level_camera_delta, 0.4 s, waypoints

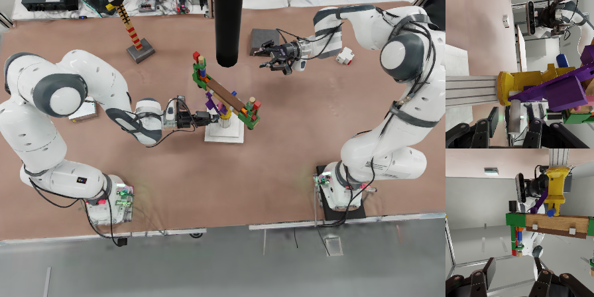R 146 871 646, -92 -15 -36, 36 3 -93, 54. L -31 1008 441, 99 10 7, 11 -99 -7, 40. Camera 1164, 0 96 29, 100 0 0

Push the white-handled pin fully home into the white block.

R500500500500500500501 L443494478500500500499
